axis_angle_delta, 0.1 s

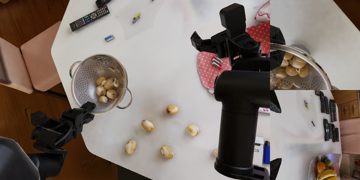R 486 -321 213, 78 25 -58, 28 -96 -5, 95. L 272 147 124, 43 -19 -88, 81 -34 47, 12. Camera 130 -228 915, 23 24 -94, -9 -96 -26

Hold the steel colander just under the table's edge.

left position: 0.3 -0.2 0.5; rotation: -0.57 -0.82 -0.02 1.1; gripper: 0.0
